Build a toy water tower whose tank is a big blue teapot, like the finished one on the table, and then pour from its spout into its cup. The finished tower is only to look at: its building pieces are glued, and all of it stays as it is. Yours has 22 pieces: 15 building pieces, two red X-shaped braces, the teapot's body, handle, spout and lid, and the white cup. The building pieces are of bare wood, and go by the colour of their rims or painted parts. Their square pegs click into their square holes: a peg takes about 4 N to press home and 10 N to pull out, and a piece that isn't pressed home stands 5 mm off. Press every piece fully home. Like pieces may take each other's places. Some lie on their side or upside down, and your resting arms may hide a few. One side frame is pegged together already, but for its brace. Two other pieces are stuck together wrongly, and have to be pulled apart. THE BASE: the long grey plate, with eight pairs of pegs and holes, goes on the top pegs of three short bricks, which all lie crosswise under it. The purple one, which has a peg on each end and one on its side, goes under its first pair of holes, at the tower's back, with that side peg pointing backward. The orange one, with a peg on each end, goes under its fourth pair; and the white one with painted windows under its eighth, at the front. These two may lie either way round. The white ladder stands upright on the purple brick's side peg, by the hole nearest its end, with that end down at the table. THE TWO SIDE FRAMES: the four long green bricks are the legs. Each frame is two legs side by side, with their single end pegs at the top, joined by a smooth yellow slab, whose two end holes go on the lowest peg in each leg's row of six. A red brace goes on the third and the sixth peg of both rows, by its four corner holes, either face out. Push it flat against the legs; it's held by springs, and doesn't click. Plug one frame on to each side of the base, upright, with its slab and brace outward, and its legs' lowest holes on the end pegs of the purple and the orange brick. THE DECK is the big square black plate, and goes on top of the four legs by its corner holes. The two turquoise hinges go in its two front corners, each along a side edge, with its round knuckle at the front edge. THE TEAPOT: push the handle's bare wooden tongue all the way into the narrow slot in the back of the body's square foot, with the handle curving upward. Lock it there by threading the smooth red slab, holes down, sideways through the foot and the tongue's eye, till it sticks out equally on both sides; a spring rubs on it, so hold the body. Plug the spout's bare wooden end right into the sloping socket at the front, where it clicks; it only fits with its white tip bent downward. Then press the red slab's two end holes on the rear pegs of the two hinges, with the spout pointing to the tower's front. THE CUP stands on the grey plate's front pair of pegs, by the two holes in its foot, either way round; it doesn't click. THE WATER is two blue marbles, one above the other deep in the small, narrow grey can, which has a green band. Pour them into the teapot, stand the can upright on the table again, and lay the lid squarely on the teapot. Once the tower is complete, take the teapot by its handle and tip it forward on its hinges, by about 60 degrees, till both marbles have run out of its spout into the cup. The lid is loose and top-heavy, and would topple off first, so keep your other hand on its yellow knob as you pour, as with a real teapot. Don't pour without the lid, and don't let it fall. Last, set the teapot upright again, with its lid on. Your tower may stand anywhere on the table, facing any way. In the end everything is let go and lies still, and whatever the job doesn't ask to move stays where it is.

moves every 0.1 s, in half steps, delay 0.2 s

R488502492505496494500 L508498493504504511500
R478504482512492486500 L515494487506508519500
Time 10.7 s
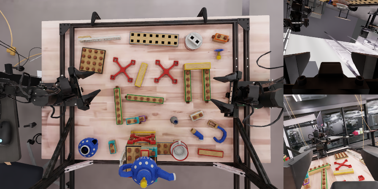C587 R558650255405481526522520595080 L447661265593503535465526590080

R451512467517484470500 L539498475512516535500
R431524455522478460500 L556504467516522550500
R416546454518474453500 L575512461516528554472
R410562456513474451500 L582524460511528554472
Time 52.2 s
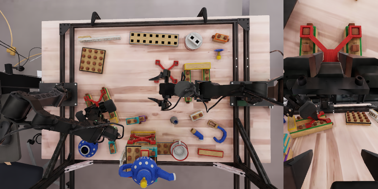C587 R499686257410543506507501600080 L433703241483588545593500536035

L502470492
L504448487
L504440487
L503444488
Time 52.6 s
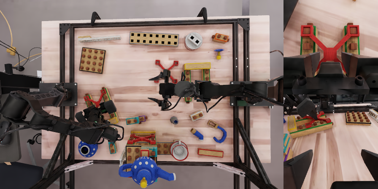C587 R499686257410543506507501600080 L434700239483588545594500535040

L502468492
L499488497
hold
hold
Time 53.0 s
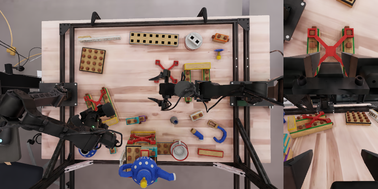C587 R499686257410543506507501600080 L434691237483587545594500535041

hold
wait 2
R508514520501502489500
R518530540505502476500
R547550572505502453469
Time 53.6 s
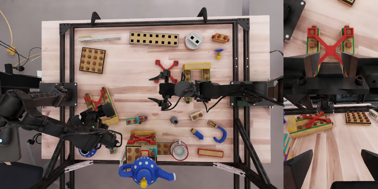C587 R499686258410544506507500600080 L434691237483588545594500535041

R574564590503502439469
R597556588496502436479
R607544573491500437500
R581522544489500459500
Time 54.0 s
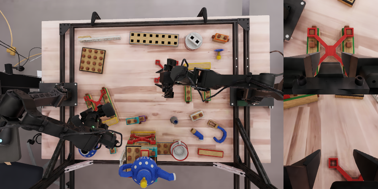C587 R510696272430570509508496600051 L434691237483588545594500535041

R551510523492500476500
R520502505495500491500
R506500501
hold
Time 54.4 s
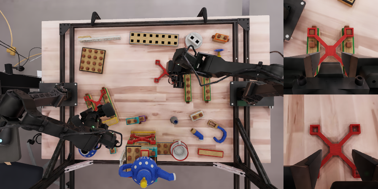C587 R524700280450586504508500600049 L434691237483588545594500535041

hold
hold
R496518500
R491534500
R487550498
